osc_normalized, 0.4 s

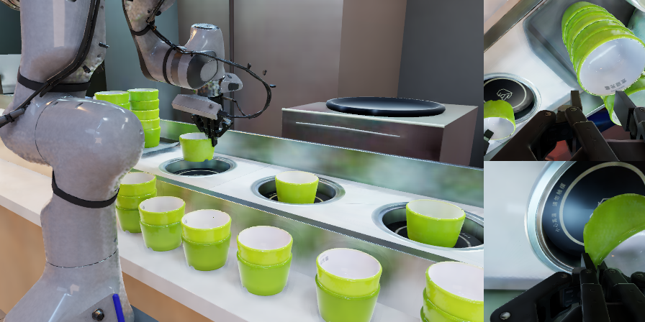R 559 -130 83, 29 22 -93, -21 96 16, 6. L 438 238 293, 37 -7 -92, 60 78 18, 40. Camera -308 -920 345, 76 60 -27, 62 -79 0

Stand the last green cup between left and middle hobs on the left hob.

[0.013, 0.024, -0.008, 0.000, 0.000, 0.000, 0.99, 0.000, 0.000, 0.000, 0.000, 0.000, 0.000, 0.10]
